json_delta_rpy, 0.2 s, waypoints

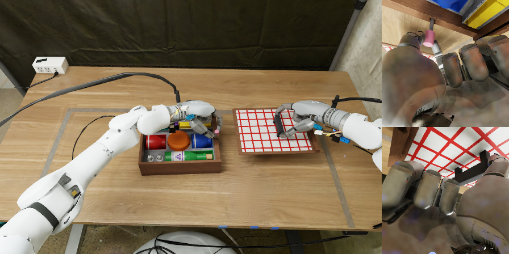R 590 -328 127, 1 36 -93, -100 0 -2, 66, tips -72 -126 229, -71 -209 229, -31 -147 129, -10 -149 125, 9 -156 118. L 581 -107 103, -21 -44 -87, 89 -46 2, 14, tips -48 153 215, -47 177 217, -20 149 122, 1 151 118, 20 157 110. Camera 26 -13 889, 59 0 -80, -1 -100 0

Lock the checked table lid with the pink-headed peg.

{"right": {"position": {"x": -4.2, "y": 37.3, "z": -24.6}, "rotation": {"roll": 0.2, "pitch": 0.5, "yaw": 0.5}, "grip": 0.24, "thumb": {"thumb_x": -0.2, "thumb_y": 0.3, "thumb_z": 0.0}, "index": {"index_x": 0.1, "index_y": 0.2, "index_z": 0.0}, "middle": {"middle_x": 0.0, "middle_y": 0.1, "middle_z": 0.1}, "little": {"little_x": 0.0, "little_y": -0.1, "little_z": -0.1}}, "left": {"position": {"x": -0.1, "y": 5.3, "z": 34.1}, "rotation": {"roll": -1.0, "pitch": 0.1, "yaw": 0.5}, "grip": 0.00, "middle": {"middle_x": -0.1, "middle_y": 0.1, "middle_z": -0.2}}}
